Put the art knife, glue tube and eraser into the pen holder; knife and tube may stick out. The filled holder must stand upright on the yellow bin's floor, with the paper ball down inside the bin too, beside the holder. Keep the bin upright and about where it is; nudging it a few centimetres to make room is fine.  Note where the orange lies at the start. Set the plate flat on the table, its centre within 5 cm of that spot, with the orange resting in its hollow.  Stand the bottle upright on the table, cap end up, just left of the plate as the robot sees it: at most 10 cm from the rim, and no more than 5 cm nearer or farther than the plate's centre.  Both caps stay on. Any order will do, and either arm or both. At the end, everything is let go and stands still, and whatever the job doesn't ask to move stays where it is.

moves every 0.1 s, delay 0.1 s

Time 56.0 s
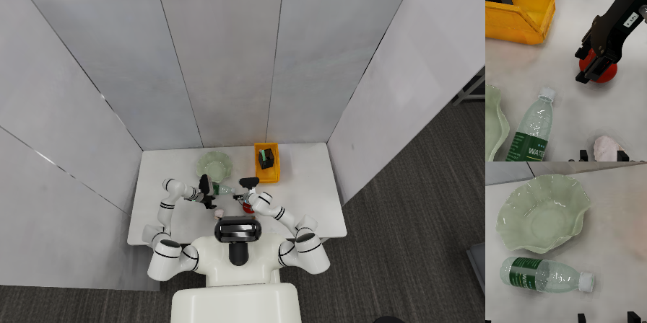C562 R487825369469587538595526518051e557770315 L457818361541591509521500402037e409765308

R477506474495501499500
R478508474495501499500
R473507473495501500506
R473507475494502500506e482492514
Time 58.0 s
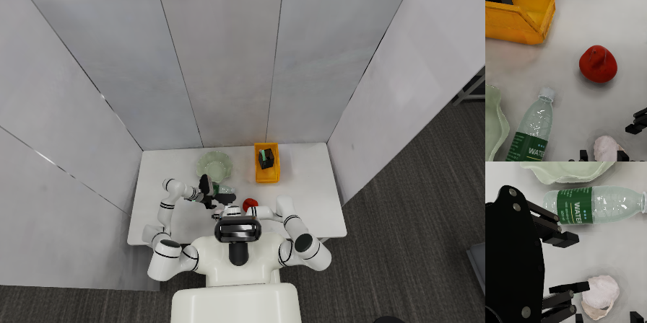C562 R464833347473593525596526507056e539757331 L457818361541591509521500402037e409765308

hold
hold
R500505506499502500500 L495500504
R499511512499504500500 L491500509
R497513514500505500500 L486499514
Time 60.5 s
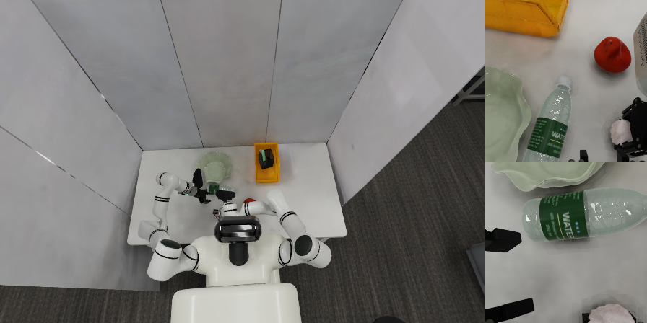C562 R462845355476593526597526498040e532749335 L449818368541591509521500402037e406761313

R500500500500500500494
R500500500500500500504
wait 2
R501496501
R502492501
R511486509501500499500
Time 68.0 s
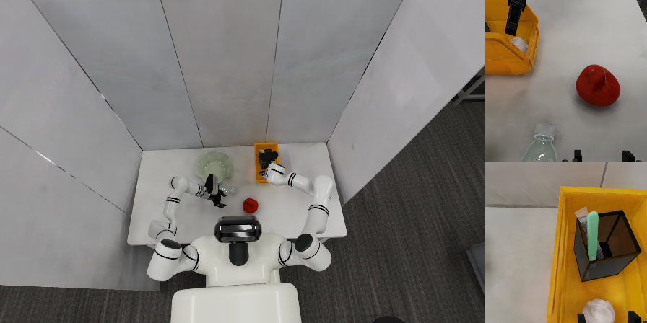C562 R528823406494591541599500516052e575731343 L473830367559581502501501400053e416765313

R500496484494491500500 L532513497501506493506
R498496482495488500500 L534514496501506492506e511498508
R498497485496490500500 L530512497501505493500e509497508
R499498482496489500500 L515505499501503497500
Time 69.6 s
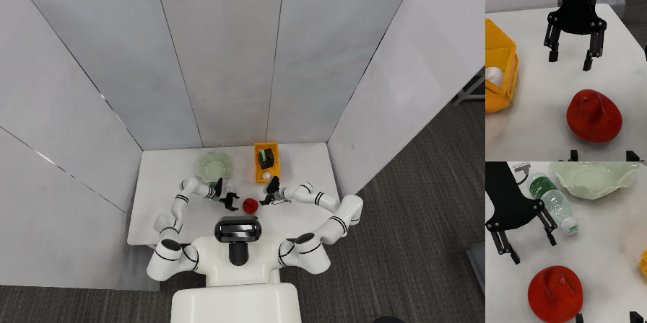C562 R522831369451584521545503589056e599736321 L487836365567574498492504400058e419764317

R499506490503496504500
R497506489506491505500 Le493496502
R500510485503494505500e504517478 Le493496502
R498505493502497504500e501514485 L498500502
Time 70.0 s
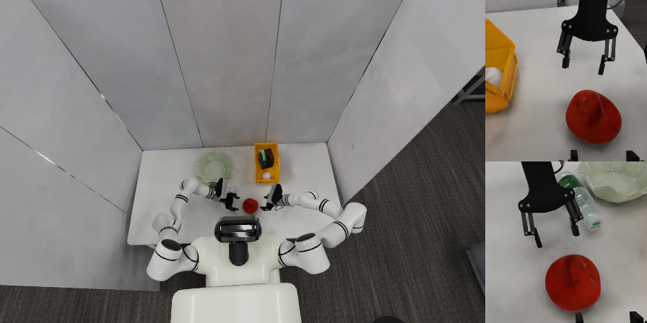C562 R523833365444580522535499594056e601739315 L487836366567574498492504400058e418763317

R497504492501498503500
R497504493502497503500 L501501498
R498504493502497503500
R499504494501497503500
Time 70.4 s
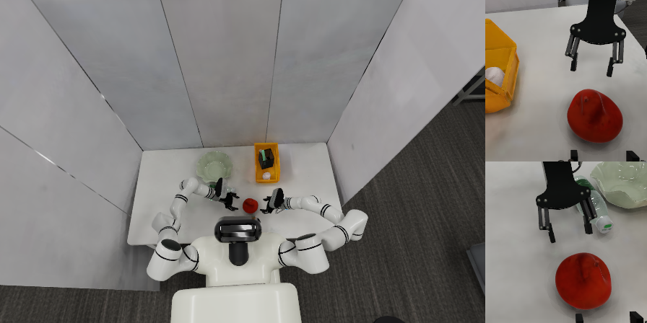C562 R522835362440577521530497595056e602744310 L487836365567574498491504400058e418763317

R499504494501497503500
R498504494501498502500
R497504494502498502500 Le494497502
R499502497 Le494497502
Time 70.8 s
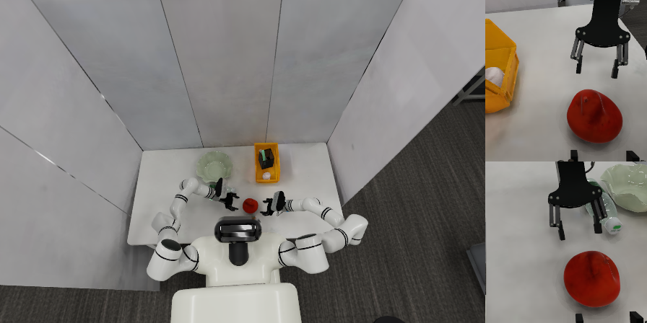C562 R521836360437575520525495597056e602746307 L487836365567574497491504400058e417763318

R500501498 L499499502
hold
hold
hold
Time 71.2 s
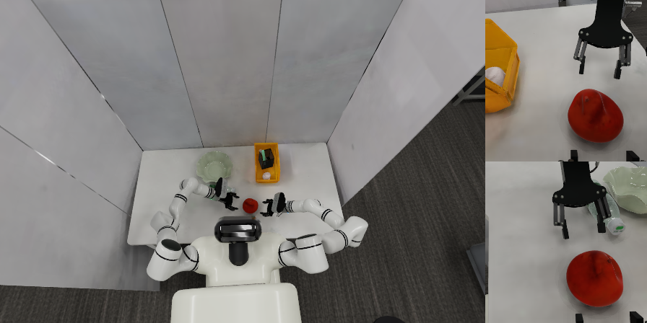C562 R521836359436574520525495597056e602747306 L487836366567574498492505400058e417762318

hold
hold
hold
R496505501 L503505499
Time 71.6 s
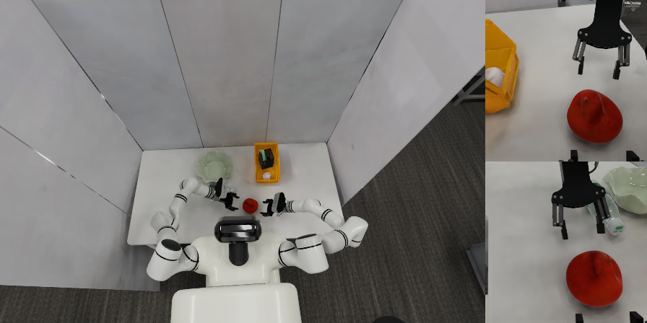C562 R521836359436574520525495597056e601748306 L487836366567574498492505400058e417762318

R494511502 L507510499
R491516502 L512514498
R489516502 L513515498
R489513502 L512513497
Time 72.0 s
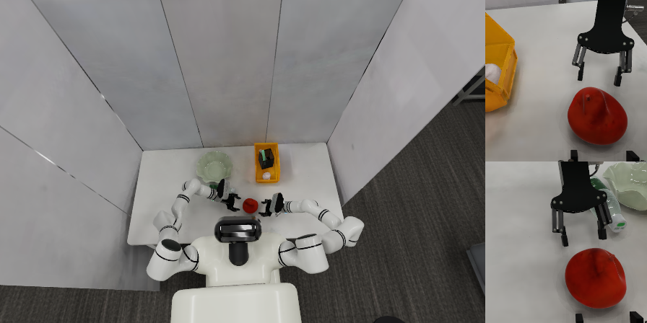C562 R518841361436574521526496596056e598751307 L490841365567574498492505400058e420763319

R493509501 L509508498
R493507501 L509505499
R493506501 L509504500
R493504501 L508504499
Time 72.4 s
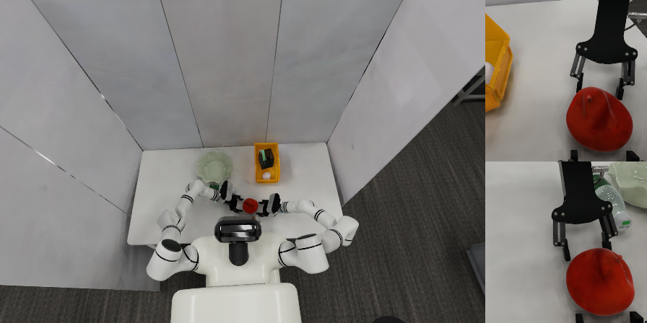C562 R515844361436574521526495596056e595754308 L493844365567574498492504400058e423763320

R495504501 L507503499
R496504501 L506502499e499497504
R496503501500499500494 L507501500500500500494e499496504
R495502501500499500494 L505500502500499500494
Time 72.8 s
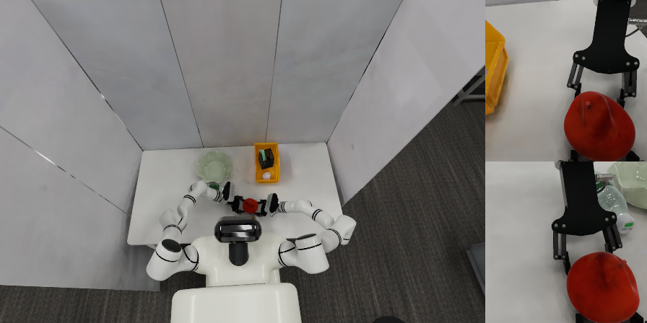C562 R514845362436574520525495597054e594755309 L496846365567574497492504400057e424762321

R495500502500500500492 L505499501500500500490
R497500501500500500495 L504499499500500499493
R498500499 L503499499500500499495
R498500498 L503499499
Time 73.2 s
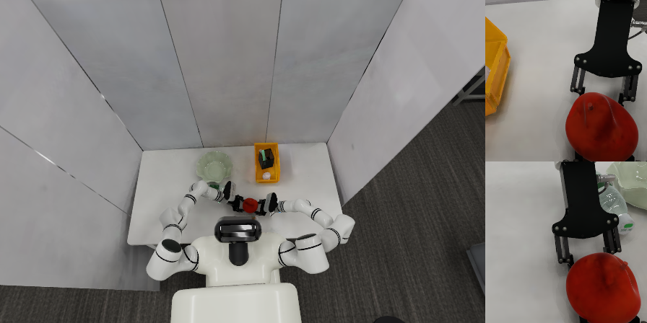C562 R513845363436574521526495596048e593755310 L496846365567575498492504400047e425762321

R498500498 L503499499
R498500498 L503498499
L503498499
L502499500
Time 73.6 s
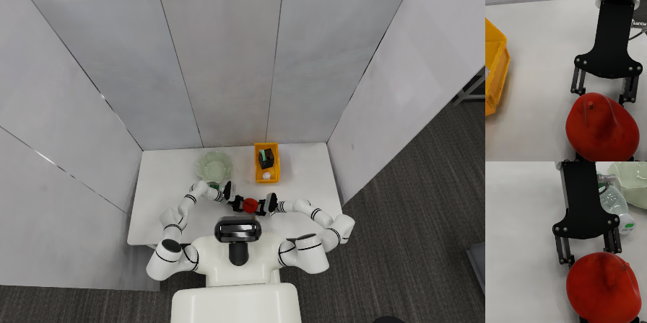C562 R513846362436574521526495596047e593755310 L497845365567574498492504400047e425762321

hold
hold
hold
hold
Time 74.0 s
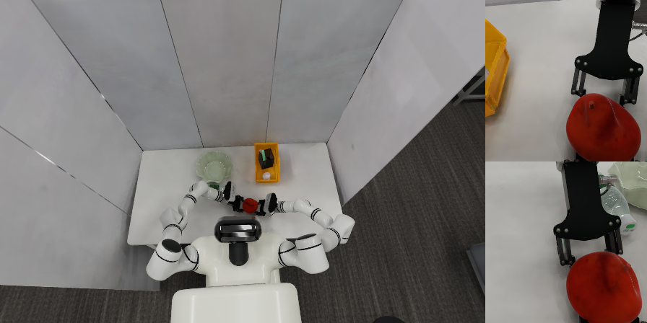C562 R512845362436574520526495597047e593755310 L497846365567574498492504400047e424762321

R498496500 L498495500
R496492500 L496491500
R488486500500498500500 L486487499500499500500
R481483500500497499500 L477484498500498501500
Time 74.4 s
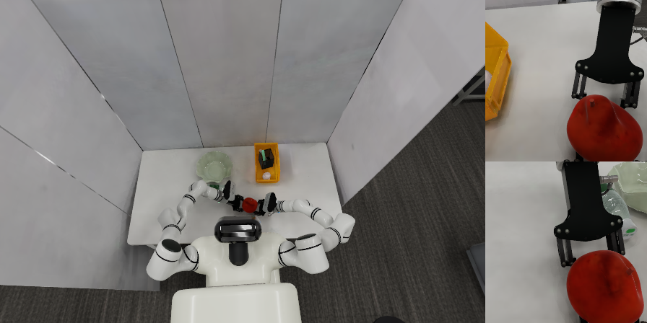C562 R510843362436574519526497597047e593753312 L496841364568574498493504400047e421762319

R472484501501496499500 L467489499501497501500
R469489501502495500500 L462493498501496501500
R474492501502495500500 L468497498500496501500
R473496500501496500500 L468499499500496501500
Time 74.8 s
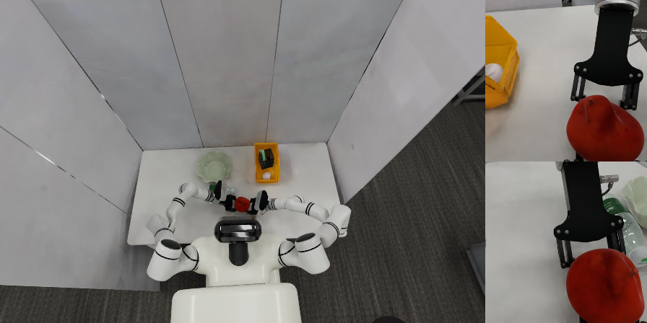C562 R498837361435574516520496598047e590751320 L484837363567574501497504400047e411763313

R469498501501496500500e480509512 L464499498500496501500
R470499500501495500500 L464501497500496501500
R469500500500496500500 L464502497500495501500
R467500501500496500500 L462502497499495501500
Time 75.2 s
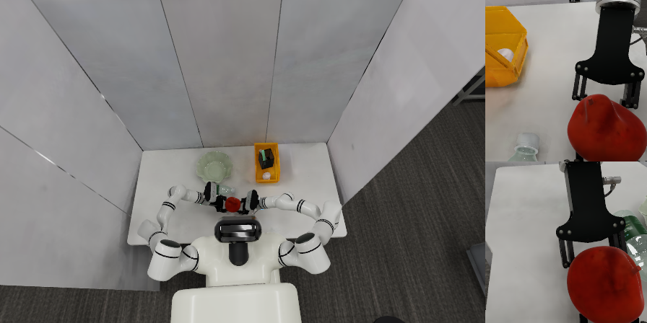C562 R486837361434574513515496599047e582753325 L472836362568573506503505400047e403762308

R468500500501496500500 L463503497499496502500
R469502499500496499500 L464504497500496501500
R468504499500496499500 L463505496500496501500
R470503499500497500500e473509504 L466506496499496501500
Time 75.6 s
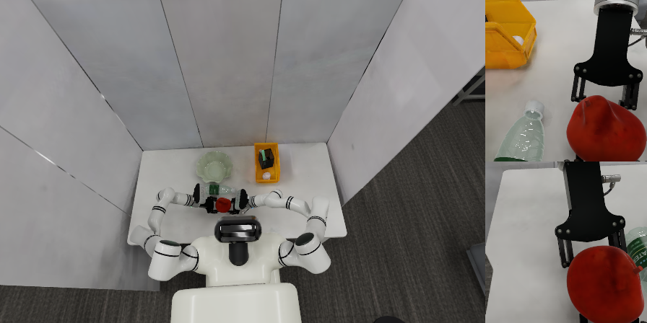C562 R472837361434574509509496600047e571755329 L458837361567574509508505400047e398761303

R476506499500497500500e476510500 L472509497499497501500
R481509499 L477511497499497501500
R483508499 L480510497
R486506501500499501500 L484508497
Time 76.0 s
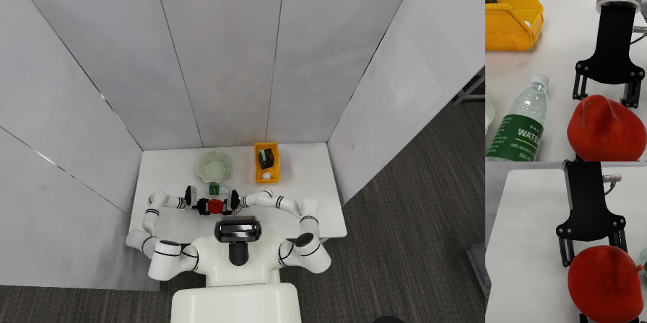C562 R464840360434575507506496600047e563758330 L449840360567574511511505401047e396760301

R493503501 L490505498
R497504501 L493505499
R498507502 L494507500
R497507502 L494508499499499501500
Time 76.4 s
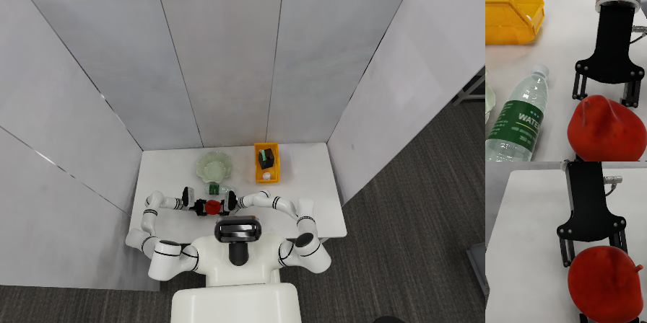C562 R461842359433574506504495600047e559759330 L446842360566574511511505401047e396760301

R497505502e494498503 L496507499
R498505502e495498504 L495507500
R499506503 L495507500
R499506503 L495507500
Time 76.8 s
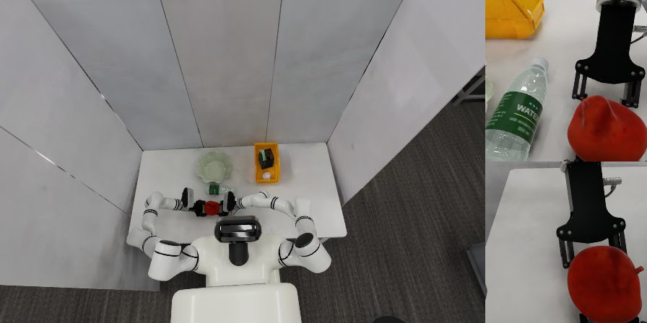C562 R460845360433574506505495600047e557759330 L445844359566574511512504401047e397761302

R499503501 L497505499
R500501502 L498502500
R501501503 L498501500
R502501503 L498501500
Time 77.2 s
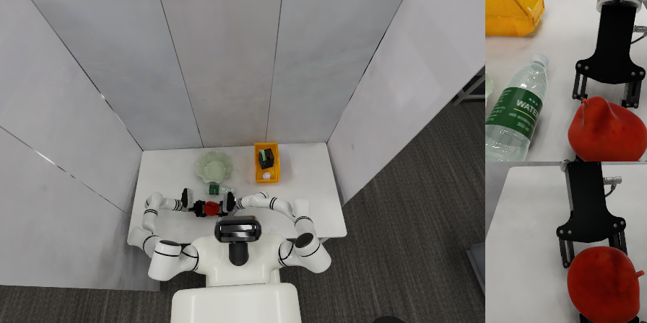C562 R459845359433574506504496600047e556760330 L445845359566574511512504401047e398761303

R502500502 L498501500
R502500502 L498501500
R501500502 L498501500
R502501502 L498501500
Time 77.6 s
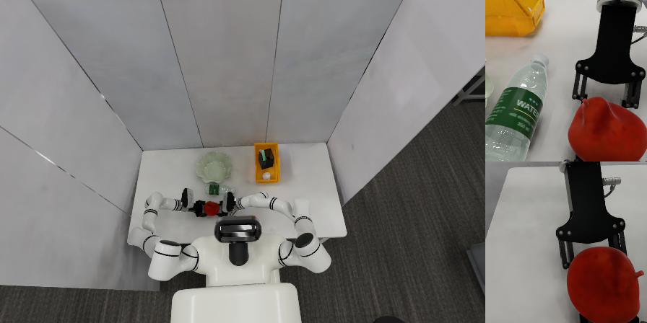C562 R459845359433574506505496600047e556760330 L445845359566574511512504401047e398761303

R501501502
R501500501
hold
hold
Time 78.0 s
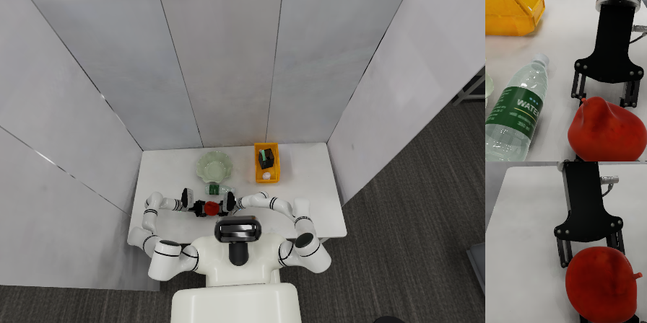C562 R459845360433574507505496600047e556760330 L445845359566574511512504401047e398761303

hold
hold
R502500500500499500512 L498500499500499500513
R505500499500499500512 L495500499500499500513
R507501500499501500508 L494500499500500500508
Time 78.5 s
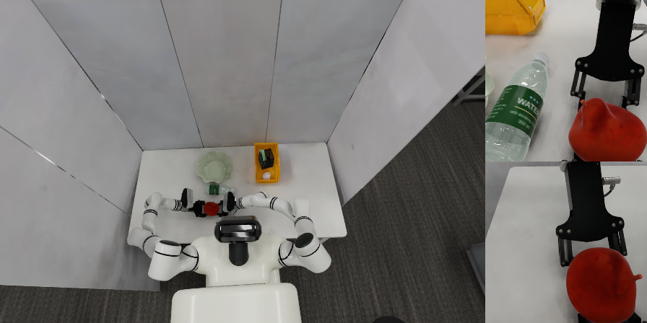C562 R460845360433574506504495600057e556760330 L444845359566575512513504401057e397761303

R507501499 L494500499
R504501499 L498499499
hold
hold
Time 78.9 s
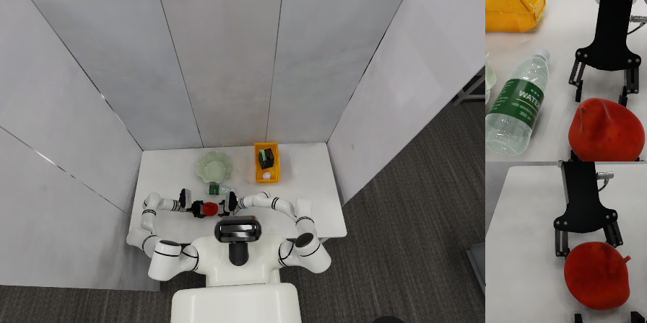C562 R462845360433574506504496600058e558760330 L442846359565575512513504401058e397760303

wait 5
R503496499 L496496499
R507493499 L492492499
R516486500 L484483500502500500500
R525481499 L480477500503501501500
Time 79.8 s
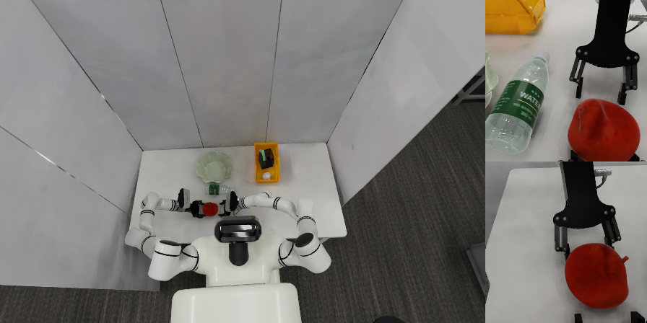C562 R464842359433574505505497600058e563758330 L439841359566574512512505401058e394759301

R532483500501499498500 L482478504505503502500
R536486501501499496500 L487480508507504503500
R531489500501500497500 L492483508507503503500
R531491500501499497500 L494488511508504504495
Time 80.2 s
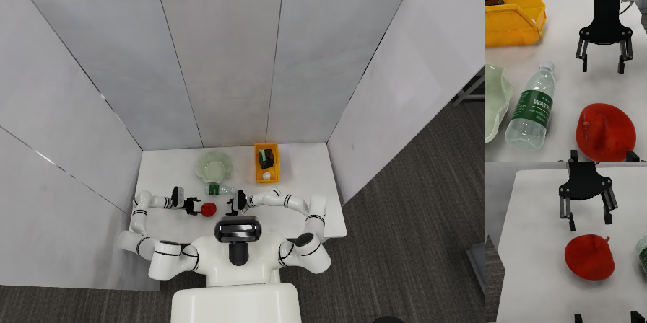C562 R476835358434575506504496600058e575752331 L434832361564575515507514401058e390756299

R535492498500499496500 L495492516510506505495
R534491499499499497500 L496492518510506505500
R534491500499499497500 L497495519510505505500
R535490499499500497500 L497498522511506505500
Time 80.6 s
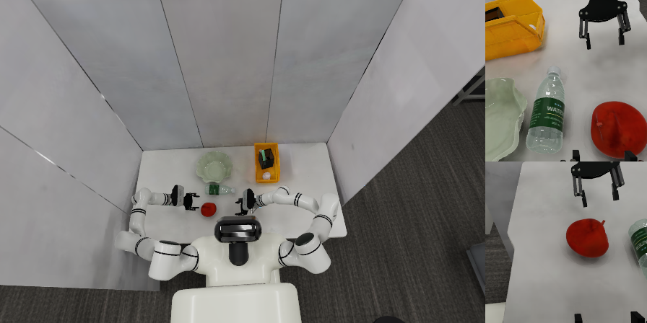C562 R489831357438578503501497600058e584747329 L433830367560577521498528404054e389754299

R534491498500500497500e522491487 L497499522510506505500
R535491499500500497500e521492486 L498500522509505505494
R536492497499499497500 L497501522510506506494
R534491498499499497500 L498501522510506505500
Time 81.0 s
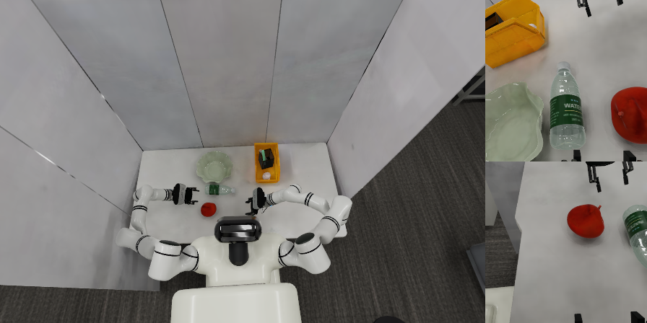C562 R504828356441581502500497600058e593742325 L431829376556578527486541410049e390754302

R533491497499499497500 L498500522509505505500
R534490497499499497500 L498500523509506506500
R534491498499500497500 L498500522509506506500
R534491498500500497500 L498501521509505506494
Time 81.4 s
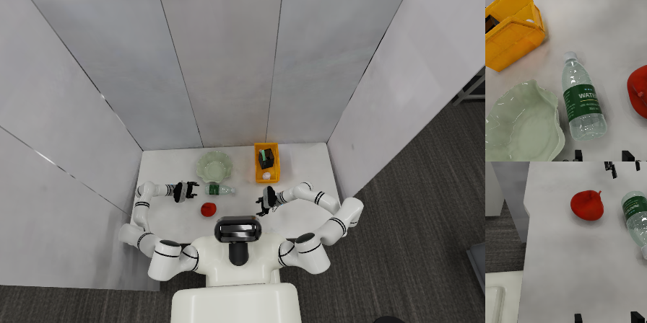C562 R517824355444583500498498600058e599736321 L430829385553579533474551418049e392753306

R534490497499499497500 L497501522509506507494
R533490497499499497500 L498501521508506507500
R531491498499500497500e510491487 L499500520508506506495
R529493497499500497500e509493488 L499501518507505506500
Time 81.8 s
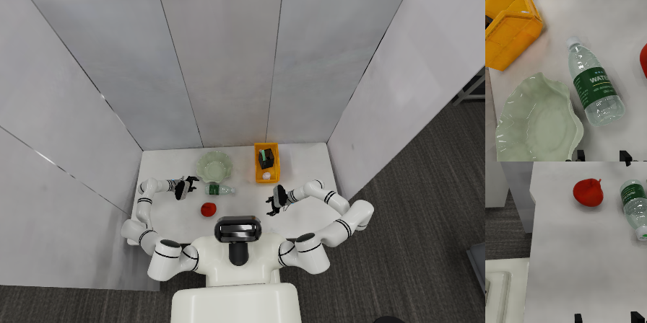C562 R530820354448585499496499600058e604731316 L429829394548579538462558428041e394753310

R524495497 L498501516506504505500
R519495499500500498500 L499500512505504504500
R513496500 L500501508503502502500
R505498500 L500500509503502503500
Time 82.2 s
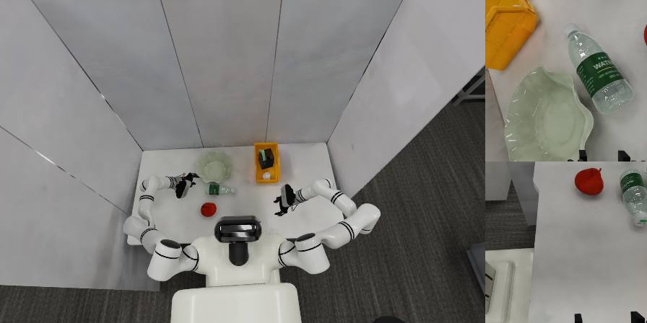C562 R538818354450586498496500600058e607729313 L428829399545579541455560434039e395752313

L499499510503502504500
L499499510504503503500
L499501507503503503500
L500500506502501502500
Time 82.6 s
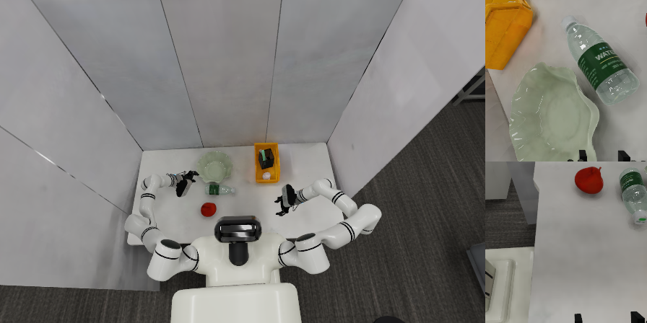C562 R539818354450586498496500600058e607728313 L427829402543579543450561438039e396752314

L501499507503502502500
L500500506502502503500
L499500506502502502500
L500501504
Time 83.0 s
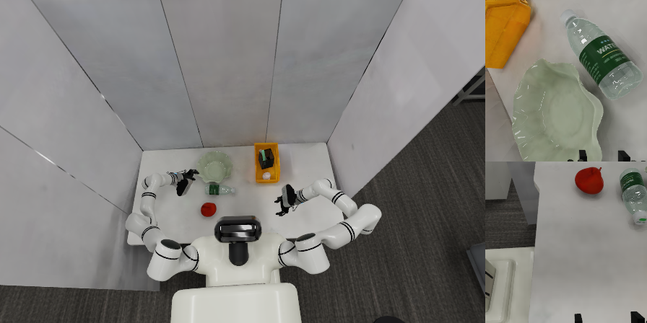C562 R538818354450586498496500600058e607728313 L427828405542579545446562443039e397752315

hold
hold
hold
hold
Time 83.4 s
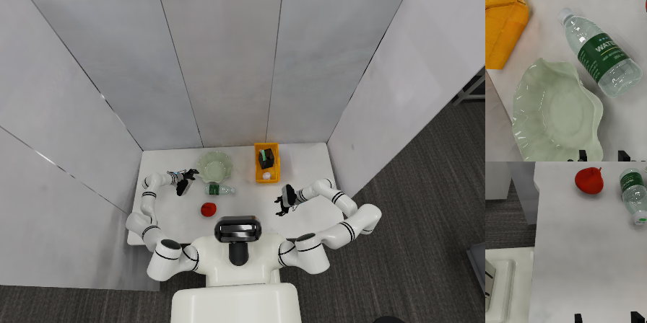C562 R538818354450586498496500600058e607728313 L427829405542579545446562443039e398752316

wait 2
L507505499
L515510497
L518515498
L515516500
L513514502
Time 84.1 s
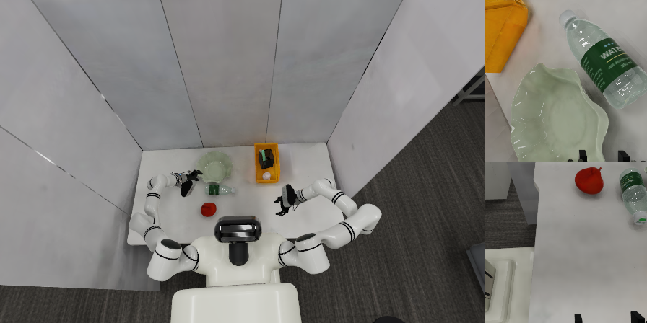C562 R538818354450586498496500600058e607728313 L433833405542578545447562442039e400754316

L510509501
L506508502
L504508503
L504506503
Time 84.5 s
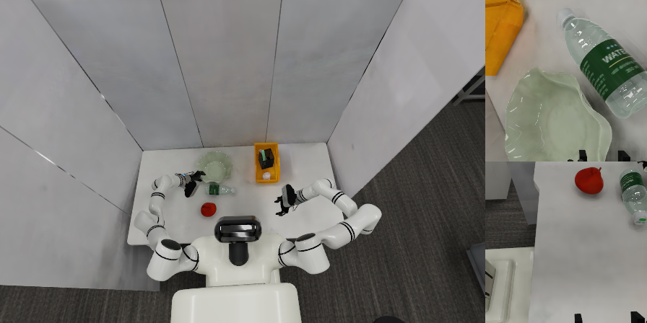C562 R538818354450586498496500600058e607728313 L435837406542579545446561442039e404755318

L504504504
L503504503
L504504503
L504505503
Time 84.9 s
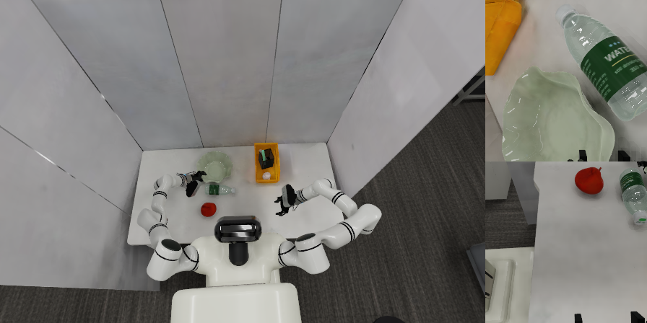C562 R538818354450586498496500600058e607728313 L436839407542579545446562443039e406755320

L503503502
L502500501500500500461
L501499501500500500461
L500500500500500500476
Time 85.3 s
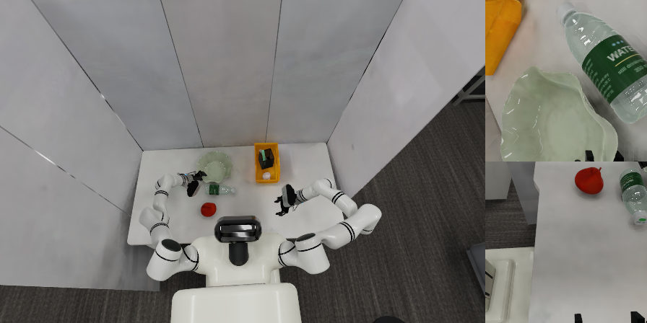C562 R538818354450586498496500600058e607728313 L437840408542579545446562442005e407755321

hold
L499501498
L499501498
L499502499
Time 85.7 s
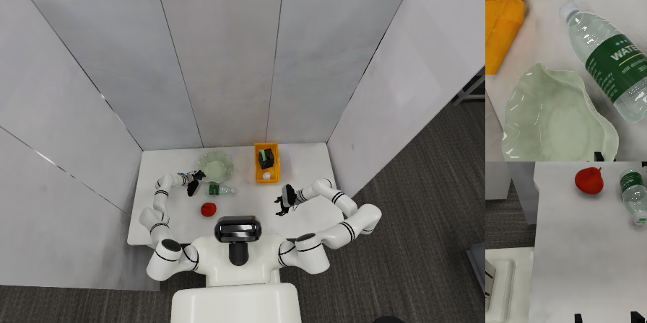C562 R538818354450586498496500600058e607728313 L438839408542578546447562443005e407755321

L499501499
L500501499
hold
L500497499
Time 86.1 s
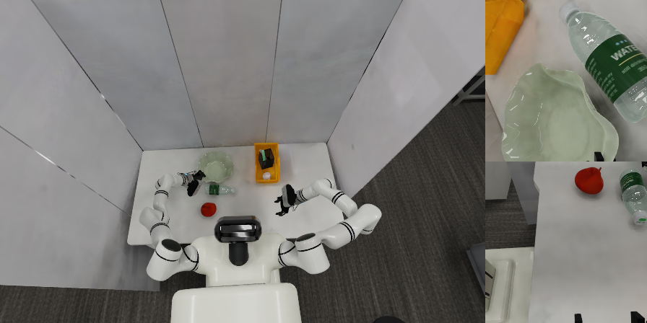C562 R538818354450586498496500600058e607728313 L438840408542578545447562442005e407755321

L500493499
L500481496500502500496
L501471495500503500496
L502462491501505501497
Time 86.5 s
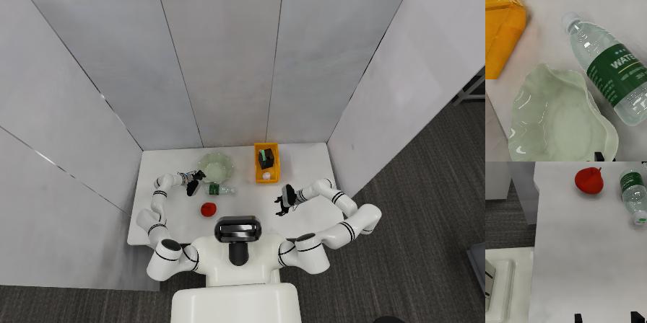C562 R538818354450586498496500600058e607728313 L438834406543579543445561443004e402754318

L505456487501506501497
L509462482501507500497
L513469479501508500497
L520482476500507500497
